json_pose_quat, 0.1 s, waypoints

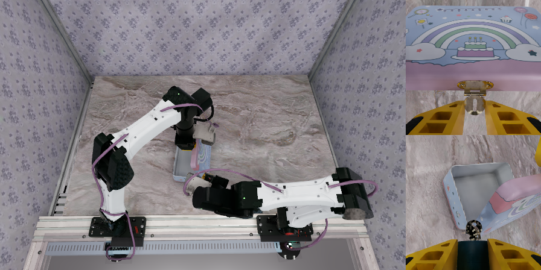R 113 -7 167, 61 41 -68, 79 -38 48, 24. L 255 46 185, -2 -3 -100, -100 8 1, 17. Camera -160 -1 958, 50 -1 -86, -1 -100 0
{"right": {"position": [0.113, -0.007, 0.167], "rotation": [0.025, 0.729, 0.556, 0.398], "gripper": 0.024}, "left": {"position": [0.255, 0.046, 0.185], "rotation": [0.016, 0.680, -0.733, 0.005], "gripper": 0.017}}

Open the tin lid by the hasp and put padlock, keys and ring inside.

{"right": {"position": [0.114, -0.006, 0.167], "rotation": [0.026, 0.731, 0.555, 0.397], "gripper": 0.013}, "left": {"position": [0.252, 0.046, 0.192], "rotation": [0.021, 0.676, -0.737, 0.019], "gripper": 0.015}}
